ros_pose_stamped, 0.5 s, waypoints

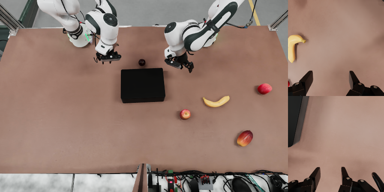R 303 -244 178, 7 -30 -95, 31 -90 30, 45. L 346 311 144, 20 45 -87, -63 -63 -47, 73. Camera 854 23 1043, -33 -1 -94, 0 100 -1
right_pose: {position: {x: 0.3032, y: -0.2445, z: 0.1785}, orientation: {x: 0.975, y: 0.159, z: 0.009, w: 0.154}}
right_gripper: {position: 0.0446}
left_pose: {position: {x: 0.3455, y: 0.3105, z: 0.1441}, orientation: {x: -0.901, y: 0.351, z: -0.013, w: 0.254}}
left_gripper: {position: 0.0734}

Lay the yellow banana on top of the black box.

right_pose: {position: {x: 0.3635, y: -0.3058, z: 0.1681}, orientation: {x: 0.987, y: 0.158, z: -0.001, w: -0.004}}
right_gripper: {position: 0.0444}
left_pose: {position: {x: 0.4583, y: 0.4410, z: 0.1344}, orientation: {x: -0.871, y: 0.472, z: 0.098, w: 0.095}}
left_gripper: {position: 0.0736}
